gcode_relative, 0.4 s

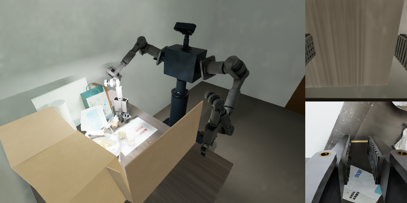R 484 -156 16, 0 0 -100, 48 -88 0, 18. L 365 449 78, -4 3 -100, -100 1 4, 81. Camera 969 581 779, -61 -55 -56, -67 74 0

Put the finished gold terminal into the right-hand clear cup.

T1 G91 G1 X0.0 Y0.0 Z0.0 A0.0 B0.0 C0.0 S12.1
